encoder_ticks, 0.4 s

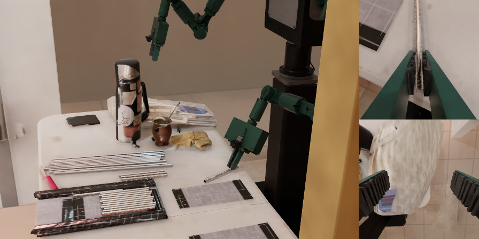R joints -77 62 116 -120 30 127 10, 441 -452 272, 24 2 -97, -5 -100 -3, 80. L joints 76 96 -19 -72 19 92 -109, 279 194 26, 50 22 -84, 41 -91 0, 9. Camera 853 1692 915, -22 -89 -41, -97 24 0
1174,2753,3368,686,2394,3491,2156,80,2907,3137,1829,1228,2267,3100,803,9

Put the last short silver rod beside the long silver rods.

1169,2751,3373,684,2396,3490,2155,80,2902,3134,1819,1164,2266,3155,835,0
